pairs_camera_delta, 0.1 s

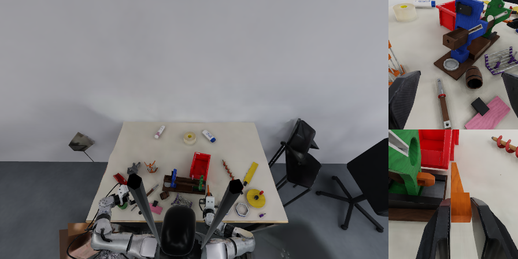R 90 405 977, 6 -52 85, 100 4 -5, 16. L -306 340 884, 79 -19 58, 56 62 -55, 81. Camera 1061, 1 -65 -76

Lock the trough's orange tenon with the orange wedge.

R: position x=-9 y=+9 z=-2 rotation rx=-0.3 ry=-1.7 rz=+1.5 grip=-16 | L: position x=-4 y=+1 z=+1 rotation rx=-0.2 ry=-1.2 rz=-0.2 grip=+1
